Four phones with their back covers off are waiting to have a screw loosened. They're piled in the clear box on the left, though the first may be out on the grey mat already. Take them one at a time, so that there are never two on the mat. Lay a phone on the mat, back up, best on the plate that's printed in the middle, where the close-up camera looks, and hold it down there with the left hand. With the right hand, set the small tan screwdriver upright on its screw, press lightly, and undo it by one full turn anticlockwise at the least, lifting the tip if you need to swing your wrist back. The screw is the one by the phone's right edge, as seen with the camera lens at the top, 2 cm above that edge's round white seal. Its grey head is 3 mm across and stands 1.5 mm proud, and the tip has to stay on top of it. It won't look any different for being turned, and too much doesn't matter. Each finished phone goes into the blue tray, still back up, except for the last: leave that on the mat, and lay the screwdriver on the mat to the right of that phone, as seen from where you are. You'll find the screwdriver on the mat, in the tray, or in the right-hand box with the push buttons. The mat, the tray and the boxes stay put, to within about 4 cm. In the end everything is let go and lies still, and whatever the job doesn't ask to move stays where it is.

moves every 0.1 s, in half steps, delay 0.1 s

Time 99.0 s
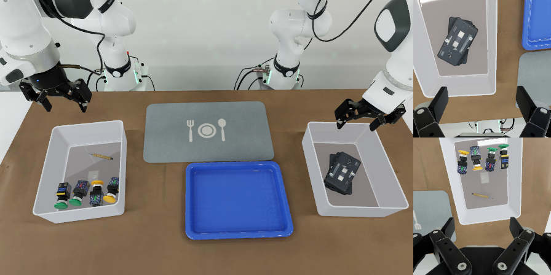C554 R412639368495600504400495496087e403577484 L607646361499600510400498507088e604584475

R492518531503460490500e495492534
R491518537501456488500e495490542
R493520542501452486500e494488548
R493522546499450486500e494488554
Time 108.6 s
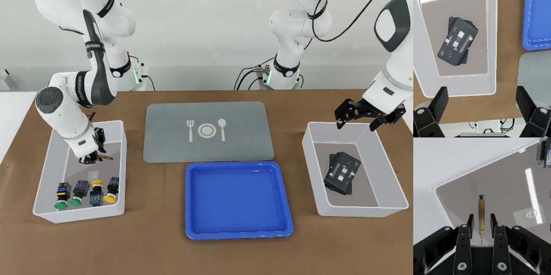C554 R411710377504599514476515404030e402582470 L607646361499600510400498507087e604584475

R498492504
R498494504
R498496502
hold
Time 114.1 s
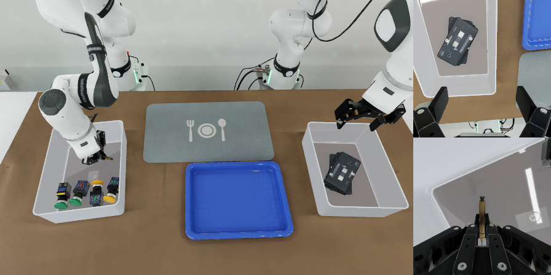C554 R411712377504599514476515404010e402583469 L607646361499600510400498507087e604584475

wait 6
R500470502
R500442502
R500386502
R500342502
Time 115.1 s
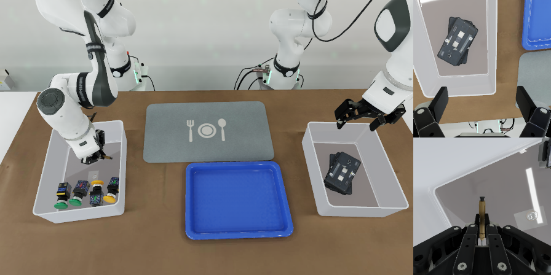C554 R411709377503599515476515404010e402582471 L607646361499600510400498507087e604584475

R502310506496504500490
R505300508496506500490
R533338514496532500490
R561382515498556498490
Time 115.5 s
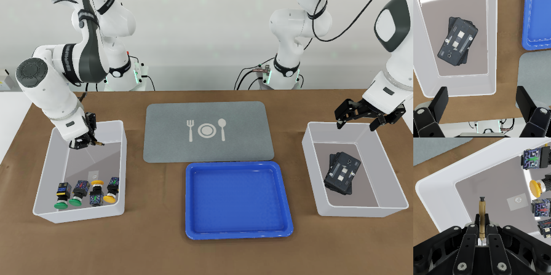C554 R411679376502599514473514405010e403578481 L607646361499600510400498507087e604584475

R589440515498578496490
R609478516498588494490
R615498517501592492490
R615504517499594492490
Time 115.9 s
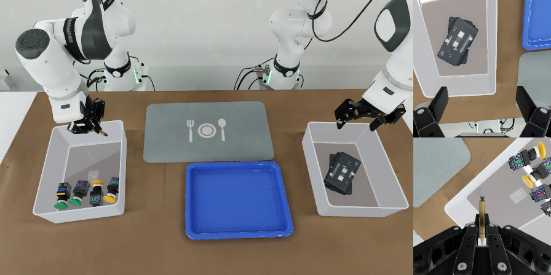C554 R421671378505599512441512420010e404577486 L607646361499600510400498507087e604584475

R611504514497596492490
R609504516494596494490
R607506520494596494490
R607508522494596494490
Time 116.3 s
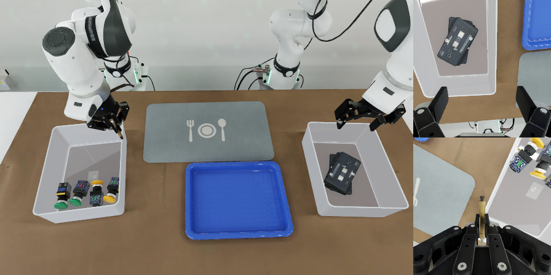C554 R439672378509599508408511462010e406577487 L607646361499600510400498507087e604584475

R607514524495596492490
R605520524495598492490
R603530524495598492490
R601538524495598492490
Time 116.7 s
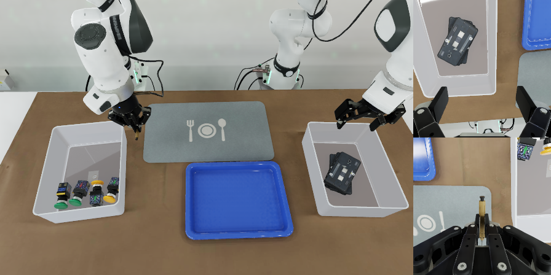C554 R453674380510599502401510503010e408576488 L607646361499600510400498507087e604584475

R601550522494596494490
R597558519494596496490
R595568513494596498490
R596574507496594498490
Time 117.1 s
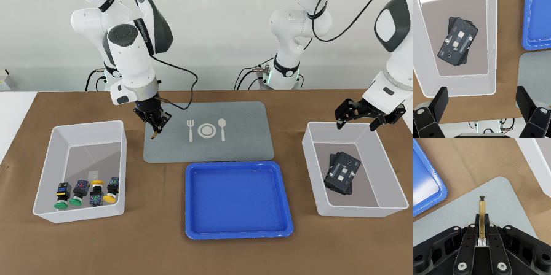C554 R470681384510599494418512556010e411577488 L607646361499600510400498507087e604584475

R598578505496594496490
R600578503496594496490
R602578502496594496490
R606574500498594494490
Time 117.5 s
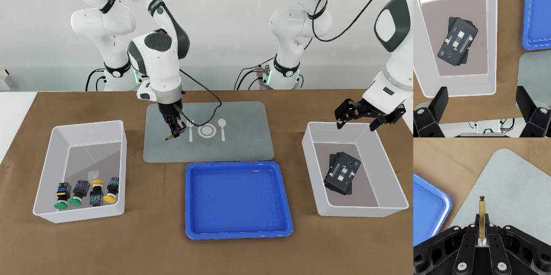C554 R481690386504599489449512585010e414579482 L607646361499600510400498507087e604584475

R593580495498576494490
R577588490498558494490
R547582483498534494490
R527574482498518494490
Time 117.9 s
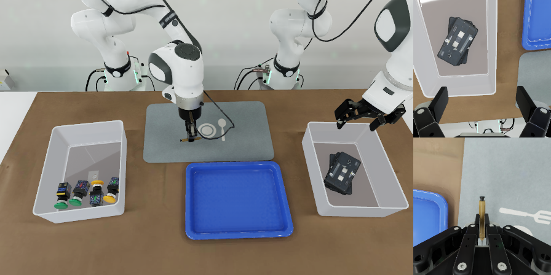C554 R493701388500599487484513598010e419583474 L607646361499600510400498507087e604584475

R513546481498508494490
R509524485496504496490
R509506487
R511500491
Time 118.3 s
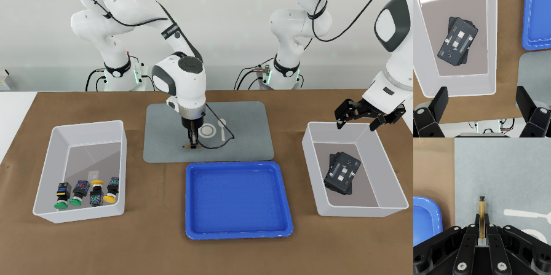C554 R494708387500599488489512599010e421586469 L607646361499600510400498507087e604584475

R513500493
R510502495
R508502495
R504504496
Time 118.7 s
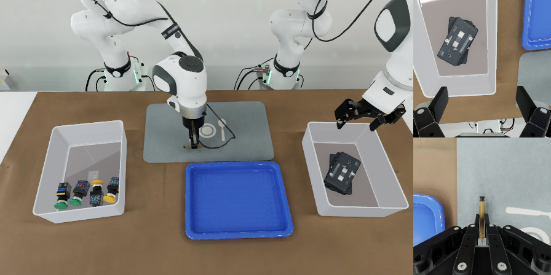C554 R496708386501599486489514598010e421586468 L607646361499600510400498507087e604584475

R502506498
R500506500
R500504502
hold
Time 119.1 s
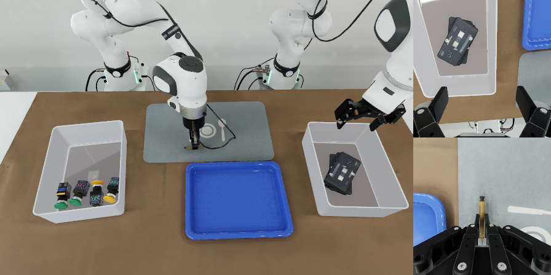C554 R496708386501599486490514598010e422586468 L607646361499600510400498507087e604584475

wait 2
R498506502
R498516502
R498520502
R498522502
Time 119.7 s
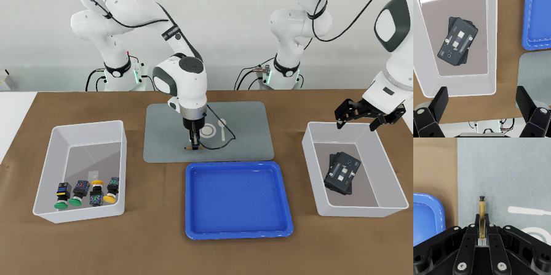C554 R496709386501599486490514598010e422586468 L607646361499600510400498507087e604584475

R498520502
R498516502
R498510502
R498504502
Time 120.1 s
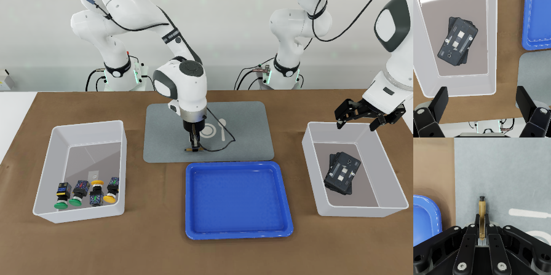C554 R496712386501599486490514598010e422587466 L607646361499600510400498507087e604584475

R498502502500500500520
R498500502500500500520
R498500502500500500520
R498500502500500500509
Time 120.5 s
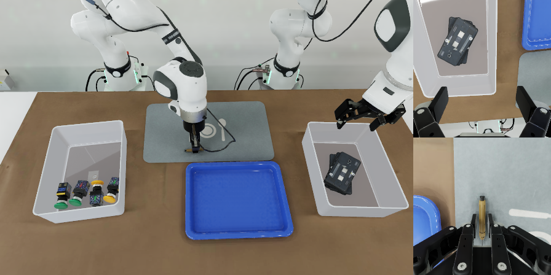C554 R496712386501599486490514598030e422587466 L607646361499600510400498507087e604584475

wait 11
R498476502
R498454502
R482424503498482498500
R465400507496462494500
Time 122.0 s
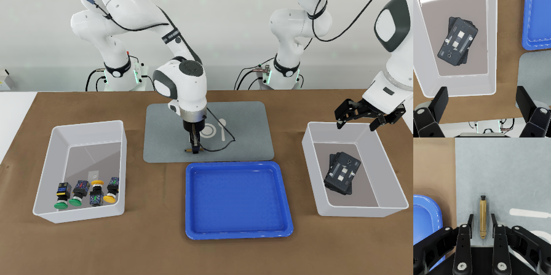C554 R496709385502599484488516598030e421586469 L607646361499600510400498507087e604584475

R443398514497440492500
R426406521495426490500
R420420522491420487500
R420430524489416485500
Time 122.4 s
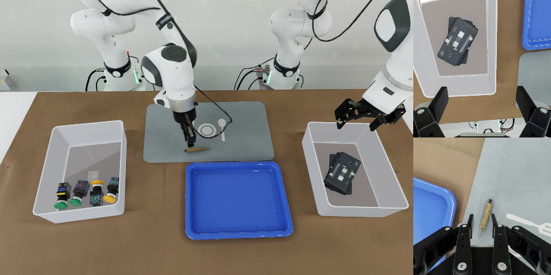C554 R488696385512598484458519589030e416581478 L607646361499600510400498507087e604584475

R426438525489418487500
R448454520491438489500
R451450518491438489500
R451448518491432487500
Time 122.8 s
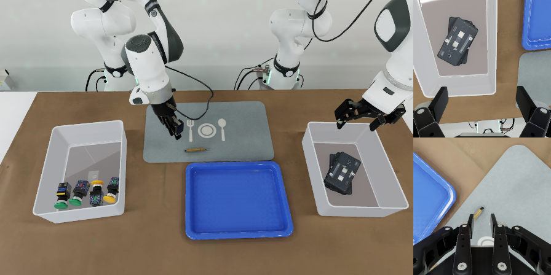C554 R478689386523596485431527567030e411577489 L607646361499600510400498507087e604584475

R442440520491420485500
R434432519491414485500
R434428521491412483500
R440426522491414483500
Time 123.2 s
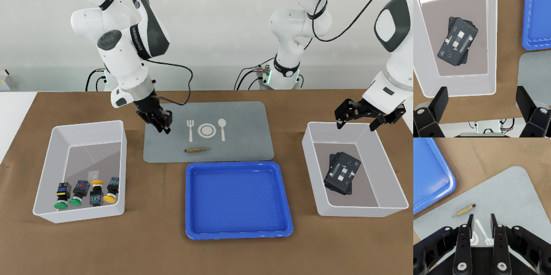C554 R467682387532594492412533533030e408575495 L607646361499600510400498507087e604584475

R448426520491416481500
R467434514493430481500
R483444509497444484500
R502460504499464486500
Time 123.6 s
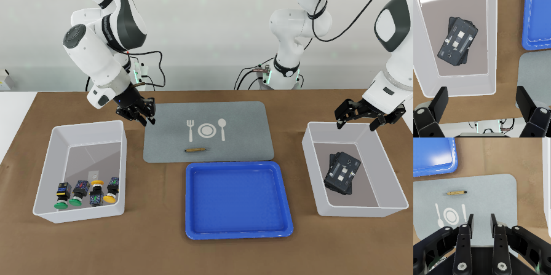C554 R458676389537593500407537502030e406575499 L607646361499600510400498507087e604584475

R516470503501478488500
R520478501501488490500
R522480502503490490500
R522480502503492490500
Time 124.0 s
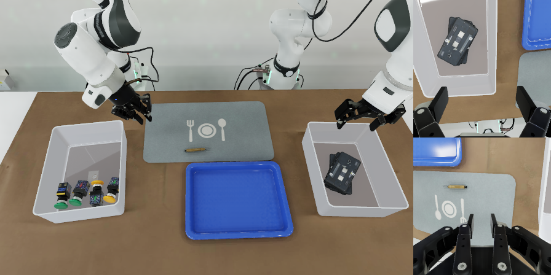C554 R456674390538592502408538494030e405575499 L607646361499600510400498507087e604584475

R522480502503492490500
R518482499503494492500
R510490497500496494500
R504496496
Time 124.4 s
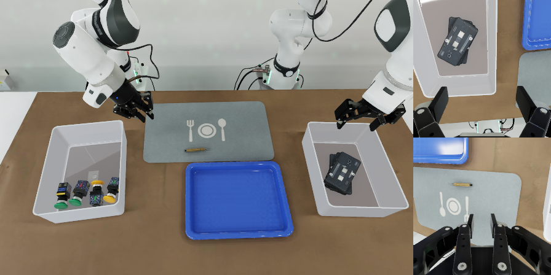C554 R458671390542591504410542491030e405575499 L607646361499600510400498507087e604584475

R502502496
R502506498
R502506498
R502506498
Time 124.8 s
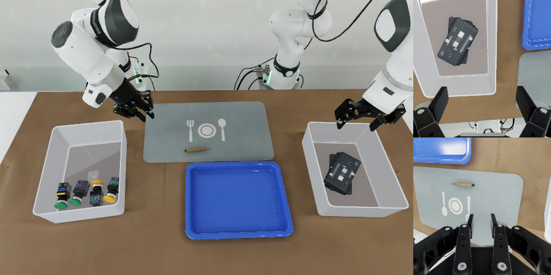C554 R459671390542591504410542490030e405575499 L607646361499600510400498507087e604584475

R500504498
hold
hold
hold
